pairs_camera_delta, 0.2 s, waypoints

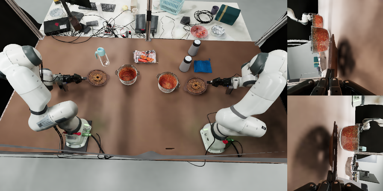R 574 -115 1208, -95 -1 31, -27 -44 -86, 3. L -521 -150 1214, 94 -7 34, -27 46 85, 3. Camera 1110, 1 -42 -91

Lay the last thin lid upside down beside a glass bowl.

R: position x=+4 y=+0 z=+7 rotation rx=+0.2 ry=-1.2 rz=+0.7 grip=-3 | L: position x=-2 y=-4 z=+9 rotation rx=+1.0 ry=+0.5 rz=-0.3 grip=-3
